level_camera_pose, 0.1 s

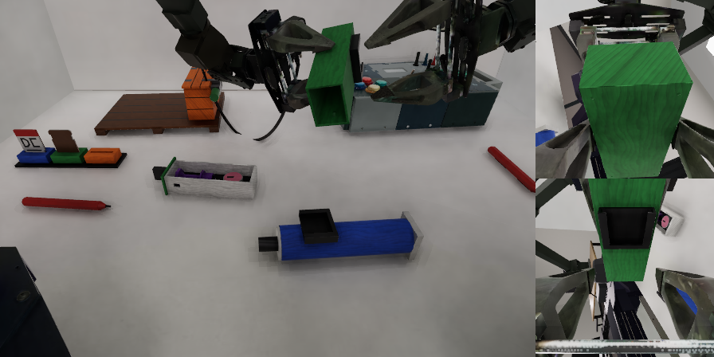R 133 122 384, -93 34 -11, 32 93 17, 67. L 80 134 427, 78 -14 -61, -31 -93 -18, 57. Camera 324, -1 60 80, 100 1 0
R533531346407534489532593517067 L520533357578486439469407482057

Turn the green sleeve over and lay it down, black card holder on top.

R530532346406533489531594517068 L520533357578486439469407482046
